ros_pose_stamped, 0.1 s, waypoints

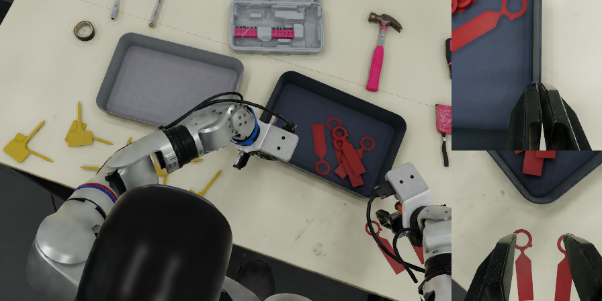R 259 -290 74, 29 28 -92, 67 -74 -1, 40. L 305 -68 39, 3 -54 -84, -98 13 -12, 3. Camera 15 -63 925, 29 9 -95, 30 -95 0
right_pose: {position: {x: 0.2594, y: -0.2903, z: 0.0741}, orientation: {x: -0.913, y: -0.353, z: -0.188, w: 0.078}}
right_gripper: {position: 0.0400}
left_pose: {position: {x: 0.3055, y: -0.0684, z: 0.0385}, orientation: {x: 0.619, y: -0.733, z: 0.225, w: 0.170}}
left_gripper: {position: 0.0025}

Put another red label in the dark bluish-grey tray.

right_pose: {position: {x: 0.2205, y: -0.3132, z: 0.0624}, orientation: {x: -0.897, y: -0.375, z: -0.212, w: 0.098}}
right_gripper: {position: 0.0410}
left_pose: {position: {x: 0.3055, y: -0.0684, z: 0.0386}, orientation: {x: 0.623, y: -0.732, z: 0.218, w: 0.171}}
left_gripper: {position: 0.0000}
